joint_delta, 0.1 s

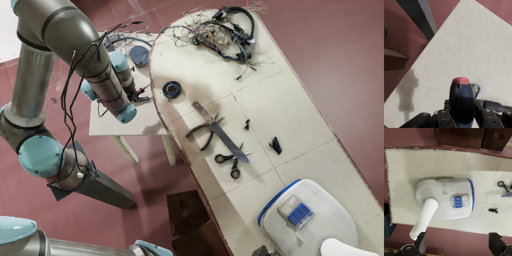R joints 44 -128 111 -95 -70 -42, 372 -333 434, 49 -2 -87, 0 100 -2, 87. L joints 101 -50 139 -178 -90 6, 346 472 -157, -1 0 -100, -10 100 0, 35. Camera 250 -163 1149, 18 27 -95, 83 -55 0

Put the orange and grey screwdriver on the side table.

L477640482373501660465
